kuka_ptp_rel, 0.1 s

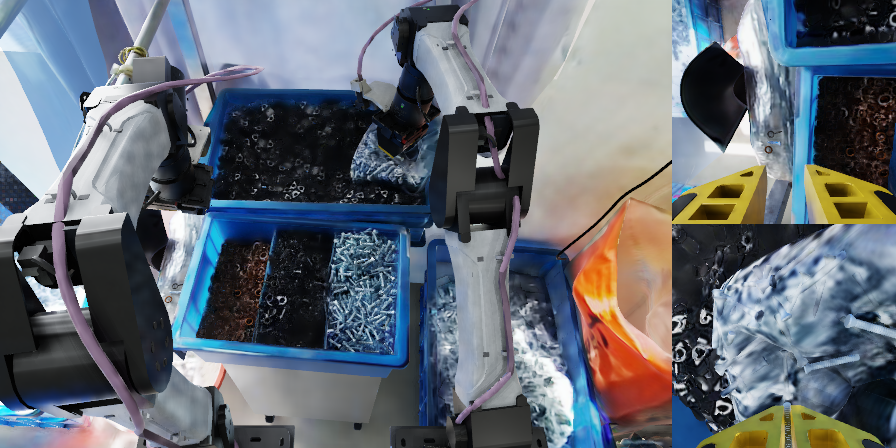R joints 7 141 136 -83 -8 -40, 476 -91 93, 1 14 -99, 73 -68 -9, 3. L joints 8 89 71 -58 -7 12, 320 234 144, 22 15 -96, -5 -99 -16, 19. Camera -87 9 710, 55 0 -83, 0 -100 0

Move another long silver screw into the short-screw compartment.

R: PTP_REL {A1 0.09, A2 0.02, A3 0.10, A4 0.03, A5 -0.02, A6 -0.23}
R: GRIP(0.0)
L: GRIP(18.9)
